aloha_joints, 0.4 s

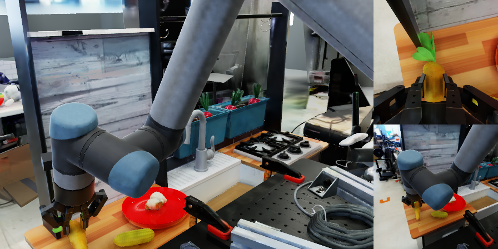R joints -161 -37 103 -173 -101 31, 603 305 63, 35 -8 -93, -23 -97 0, 25. Camera 4 562 494, 67 -67 -31, -71 -71 0
[-2.802, -0.653, 1.798, -3.028, -1.764, 0.539, 0.30]

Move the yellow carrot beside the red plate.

[-2.811, -0.655, 1.801, -3.015, -1.784, 0.602, 0.00]
